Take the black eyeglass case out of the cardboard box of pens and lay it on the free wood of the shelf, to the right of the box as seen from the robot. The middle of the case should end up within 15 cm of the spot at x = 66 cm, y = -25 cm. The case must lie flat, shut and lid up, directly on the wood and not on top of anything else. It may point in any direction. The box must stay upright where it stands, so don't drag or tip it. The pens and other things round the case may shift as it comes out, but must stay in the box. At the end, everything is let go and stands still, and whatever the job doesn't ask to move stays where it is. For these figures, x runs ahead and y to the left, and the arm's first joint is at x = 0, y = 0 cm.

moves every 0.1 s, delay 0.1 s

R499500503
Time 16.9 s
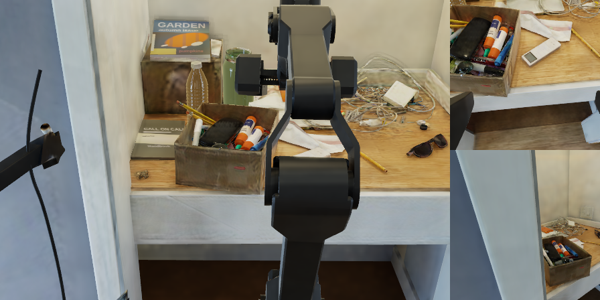C528 R532585455506562578600501492086

R497502513500501501500
R494505526499502502500
R490508538499503503500
R486513547498503503500
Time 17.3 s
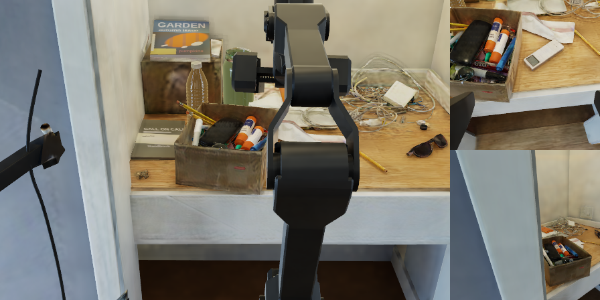C528 R530587464506564577600502490086

R481520554498504503500
R475526558498504504500
R470532559499505504500
R466538557499505504500
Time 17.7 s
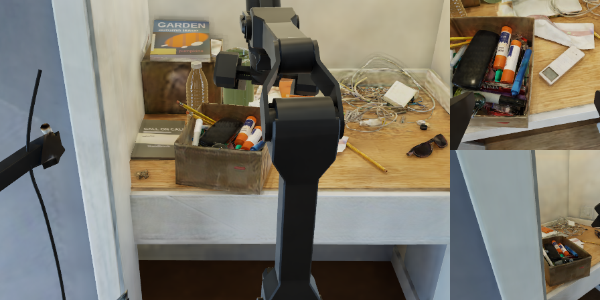C528 R521596484507566575599506485086

R464542552499505503500
R464544546499504503500
R465542537500504502500
R469538529500503502500
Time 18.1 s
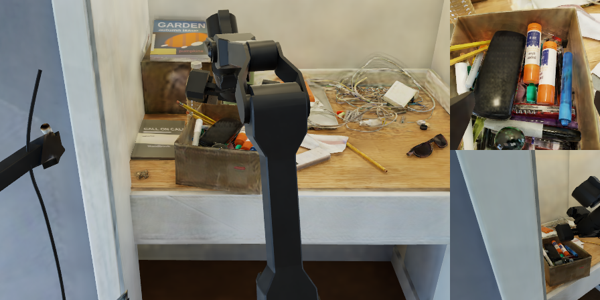C528 R505616505509568573597510479086

R477530520
R487517512500501501500
R495507505
hold
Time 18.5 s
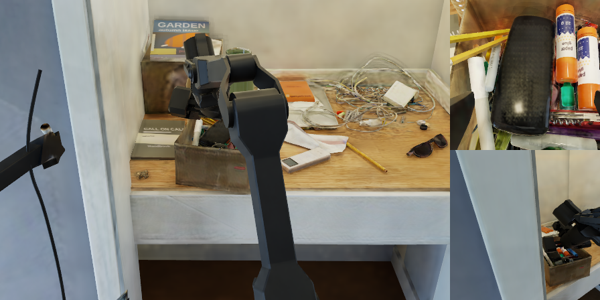C528 R498625510509568572597511477086

hold
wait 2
R499503500498500501489
R497506500496500502489
R497509499494500502500
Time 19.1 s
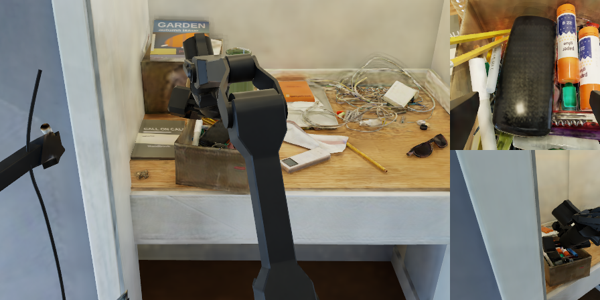C528 R498626510509570571597511477071

R498510499494500501500
R498511499495500501500
R499510500496500501500
R500509500
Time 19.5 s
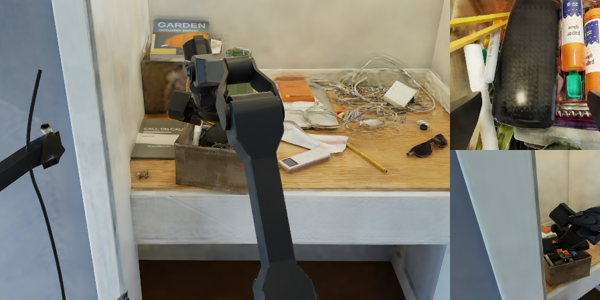C528 R497630510508575566596511476075

R500509500
R499510501
R499510502
R501509503
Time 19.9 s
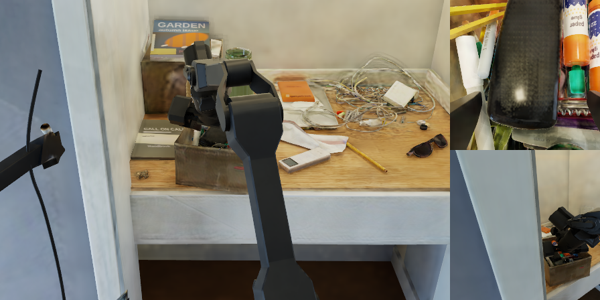C528 R497633510508575565596511476075

R502508504
R500508503
R499507502
R499505501
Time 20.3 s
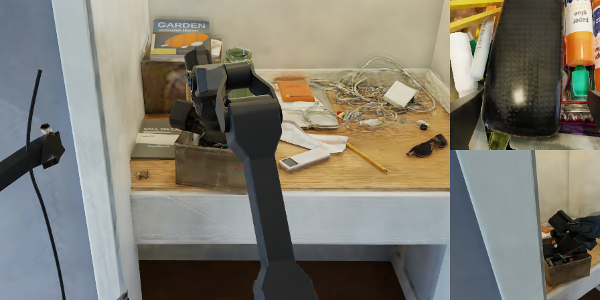C528 R497636511508575565596511475075

R498504501
R497503502
R498504501
R497503501
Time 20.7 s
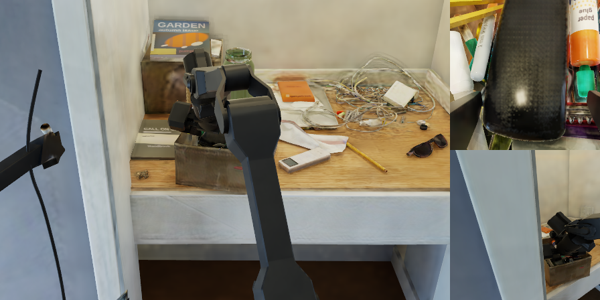C528 R497637512508576565596511476075

R497503501
R496502502
R495502502
R496503502
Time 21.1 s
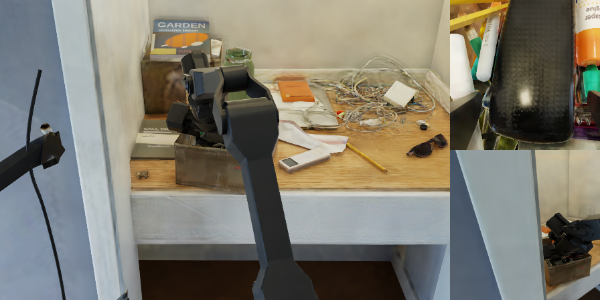C528 R495638513508575565596511476075

R498501502
R497503501
R498505500
R499505500
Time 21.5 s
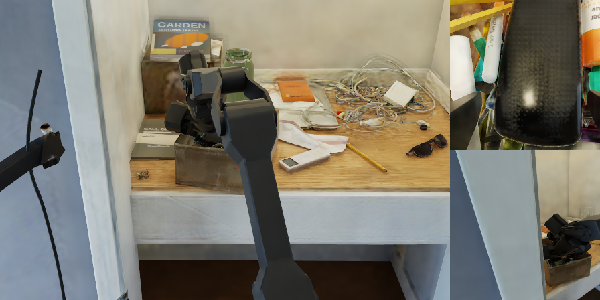C528 R495638513508575565596511475075

R500505500
R501507500
R502507500
R501507499
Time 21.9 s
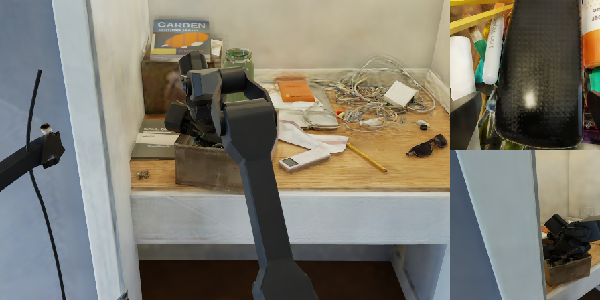C528 R495638514508575566596512475075

R501506499
R500505499
R500506499
R500505499
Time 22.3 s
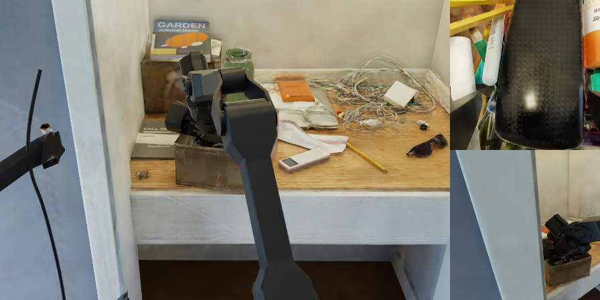C528 R495638514507575566596512476075

R500505499
R500505499
R500506499
R500505499
R501504498
R503503497
R504504497
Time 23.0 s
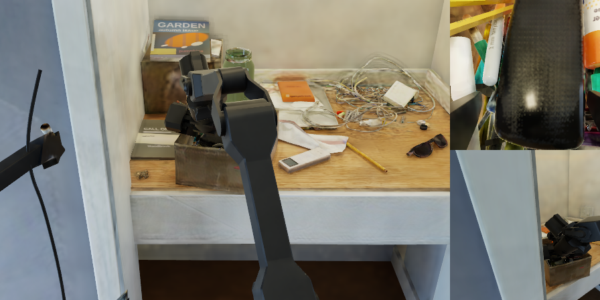C528 R495638514507575566596512476075

R504505497
R502503499
R501503500
R500503500
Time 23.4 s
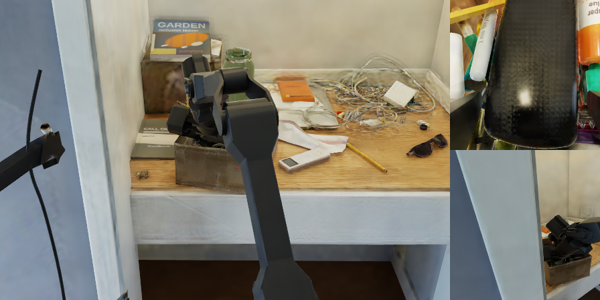C528 R496640513508575565596512475075

R500502500
hold
hold
R500501499499499500460
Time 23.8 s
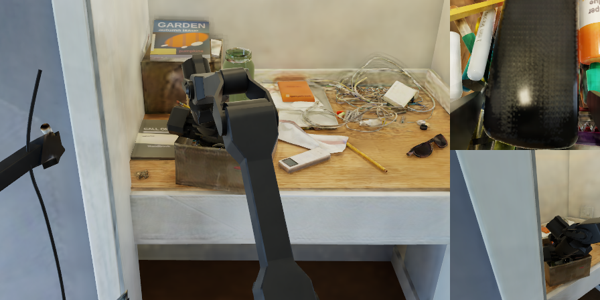C528 R496640513508575565596511475075

R500501499500500500460
R500501500500500500460
R500501500500500500460
R501501500500500500460
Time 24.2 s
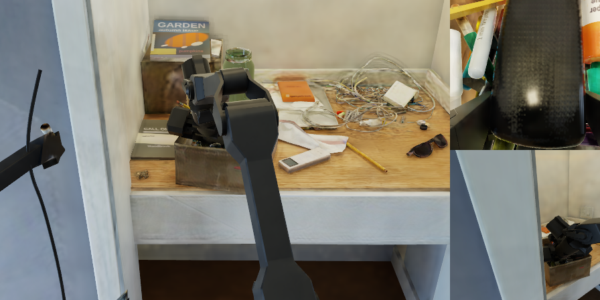C528 R496640513507576565596511476057

R500501499500500500460
R500497498
R500492496
R500487495
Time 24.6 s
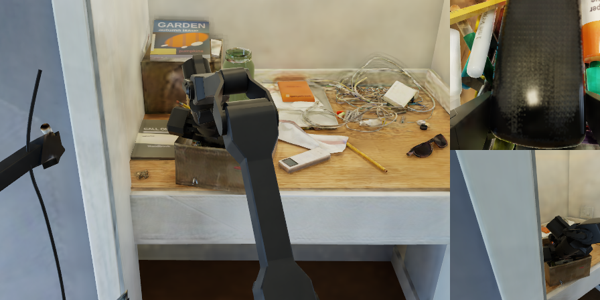C528 R496640512508576564596511476057

R500484494
R500479492
R501477489
R502472487
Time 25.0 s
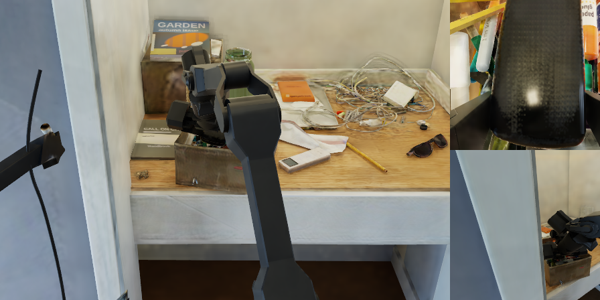C528 R496633509508576564596511476057

R502469486
R507467489
R511466494501501499490
R515469496502502498490
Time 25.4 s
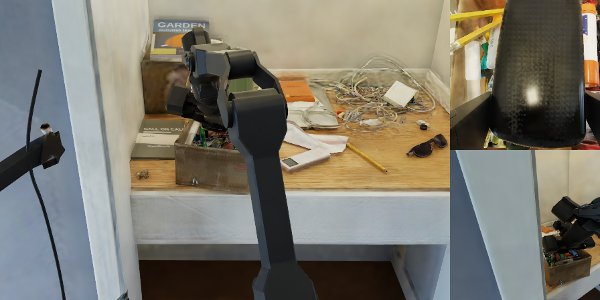C528 R499621504508576564596511475057

R517471497502503497490
R515478499502502497490
R512482499502501498490
R506490500
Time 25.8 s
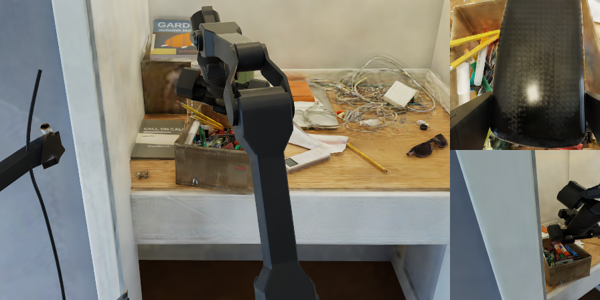C528 R505613504513575565596508473057

R502495500
R500497501
R500498501
R500497501
R500497501
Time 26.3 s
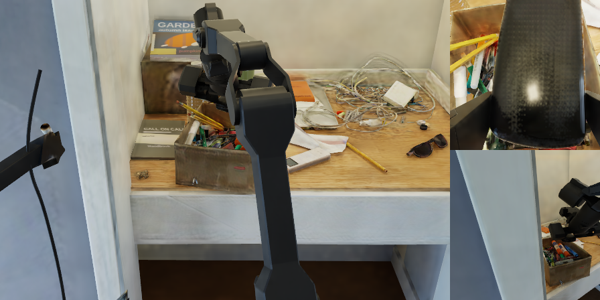C528 R505612504513574566596508473057

R500498500
hold
hold
hold
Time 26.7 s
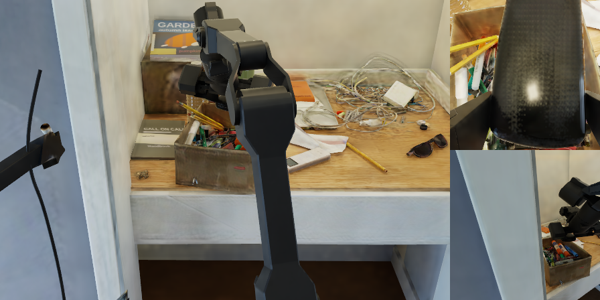C528 R505612504513574566596508473057

R507503503500502500490
R528508513500506499490
R558517523500511499490
R587526528500517498490
R608533527500520498490
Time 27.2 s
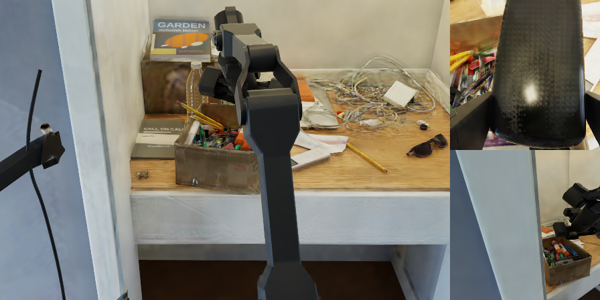C528 R525618511523574563591506460057

R624539519500522498490
R634543506500523498490
R634545491499523498490
R625542479499521498490
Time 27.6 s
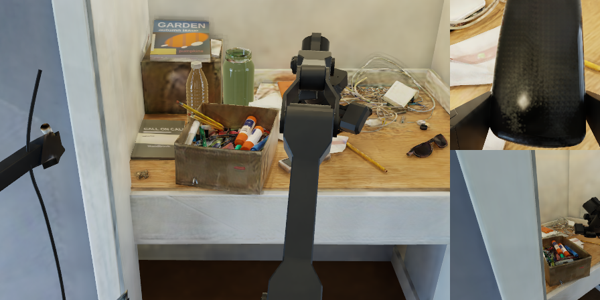C528 R570633514541573554577504436057

R607537473499518498490
R580529474499514499490
R548517482500509499490
R518506494501503499490
